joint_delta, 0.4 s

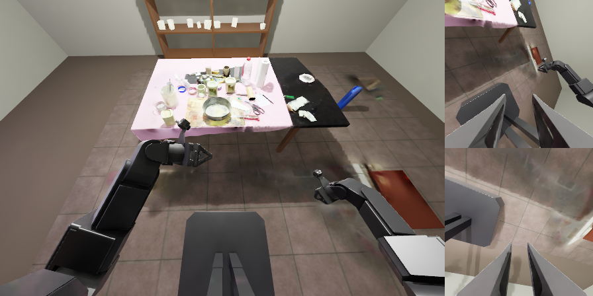R joints 10 35 -2 -69 -22 32 59, 335 -447 100, 1 0 -100, 37 -93 0, 27. L joints 0 -23 -18 120 62 12 -73, 421 83 368, 23 -74 -63, -38 -66 65, 44. Torso joints 0. Base. Camera 219 24 776, 50 0 -87, 0 -100 0

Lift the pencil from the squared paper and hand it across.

R500500500500500500500501 L500500500500500500500499 B519498503
